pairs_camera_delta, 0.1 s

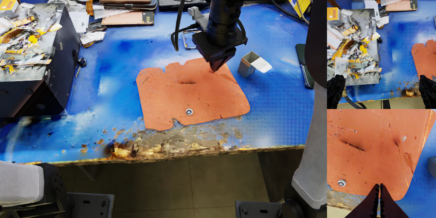R 123 -103 608, 4 54 84, 92 -34 18, 5. L -248 -190 398, 7 4 100, 100 2 -7, 94. Camera 545, -3 -53 -85

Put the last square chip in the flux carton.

R: position x=+33 y=-23 z=-17 rotation rx=+0.4 ry=-2.7 rz=-4.0 grip=-5 | L: position x=+0 y=+0 z=+0
